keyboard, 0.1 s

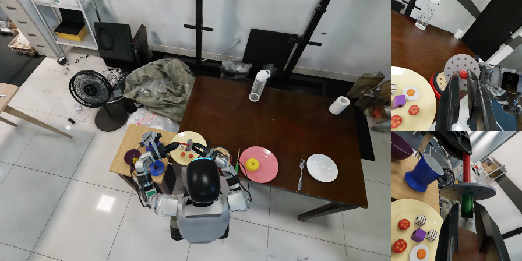R -19 969 459, -87 -3 49, 34 -75 56, 18. L -95 935 453, 88 -7 46, 33 -60 -73, 8. Camera 1163, 0 87 49, 100 0 0

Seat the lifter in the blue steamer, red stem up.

R> z20 L> a1 x8
